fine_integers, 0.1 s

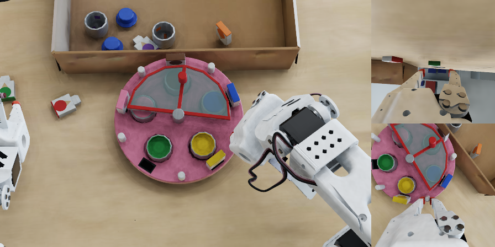R 173 -86 51, 40 22 -89, 74 -64 18, 8. L 217 192 23, 86 -3 -51, 0 100 -7, 37. Camera -120 -2 700, 42 -3 -91, -4 -100 1
17280,-8643,5069,-27330,-13190,-7337,751,21654,19228,2338,-412,21116,-705,3662

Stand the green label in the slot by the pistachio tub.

15636,-7579,4739,-26541,-14664,-7023,0,23509,19152,1641,-506,21064,-762,3588
